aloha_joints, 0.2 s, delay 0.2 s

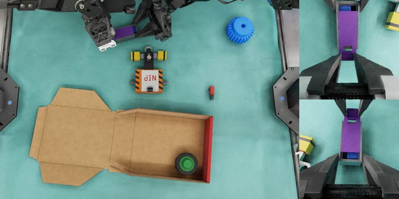R joints -41 40 6 81 45 -121, 234 34 22, -26 77 -58, 95 31 -1, 36. L joints 33 14 27 -8 34 22, 211 113 43, 7 -26 -96, -96 -30 1, 20. Camera -160 13 786, 22 -2 -98, -1 -100 2
[0.572, 0.251, 0.464, -0.145, 0.597, 0.386, 0.30, -0.707, 0.692, 0.101, 1.420, 0.784, -2.107, 0.54]

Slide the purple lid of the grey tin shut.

[0.560, 0.288, 0.404, -0.130, 0.615, 0.360, 0.00, -0.707, 0.692, 0.101, 1.420, 0.784, -2.107, 0.00]
